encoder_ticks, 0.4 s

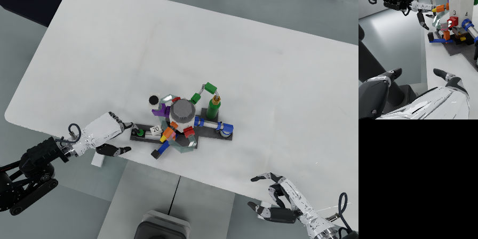R joints 44 -64 -4 97 -37 2 23, 298 -180 130, -19 92 -33, 95 9 -28, 52, tips -1 93 197, -1 173 206, -11 117 143, -31 122 144, -48 129 144. L joints 5 35 -53 -94 117 14 -11, 318 168 55, 13 -74 -66, 90 -19 39, 50, tips 26 93 198, 28 170 208, 31 119 145, 50 121 142, 66 128 140. Camera 241 -21 760, 25 12 -96, 36 -93 -2
2543,1320,2004,3148,1627,2067,2305,52,-1,93,197,-1,173,206,-11,117,143,-31,122,144,-48,129,144,2101,2447,1441,980,3378,2209,1927,50,26,93,198,28,170,208,31,119,145,50,121,142,66,128,140

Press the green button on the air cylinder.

2543,1320,2004,3148,1627,2067,2305,54,-1,93,197,-1,173,206,-11,117,143,-31,122,144,-48,129,144,2097,2434,1446,1001,3384,2217,1917,55,26,94,198,28,170,208,31,119,145,49,121,142,66,128,140
